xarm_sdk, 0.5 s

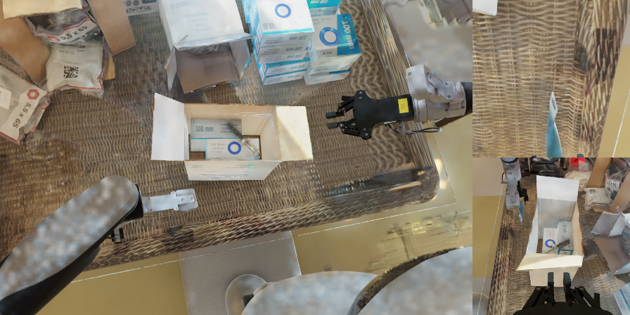R 370 -116 285, 10 87 -49, 99 -8 6, 13. L 256 347 64, -2 20 -98, -100 -9 0, 54. Camera 187 171 855, 23 -15 -96, -15 -98 12
right.set_servo_cartesian([369.8, -116.1, 284.6, 173.5, -60.7, 90.9])
right.set_gripper_position(159)
left.set_servo_cartesian([256.1, 346.6, 63.7, 179.7, 11.8, -84.9])
left.set_gripper_position(664)

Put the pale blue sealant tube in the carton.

right.set_servo_cartesian([366.7, -120.4, 281.7, 179.2, -62.3, 83.9])
right.set_gripper_position(158)
left.set_servo_cartesian([256.7, 346.4, 58.2, 179.7, 11.8, -85.0])
left.set_gripper_position(734)
